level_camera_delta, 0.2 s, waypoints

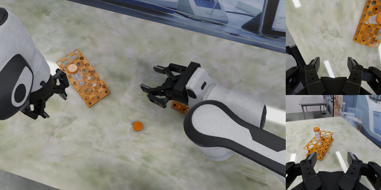R 25 685 330, -76 40 51, 56 0 83, 64. L -242 641 230, 1 100 -8, 60 6 80, 58. Camera 872, 0 93 37, 100 0 0

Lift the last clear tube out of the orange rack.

R536497482498505498499 L536517503499513494499
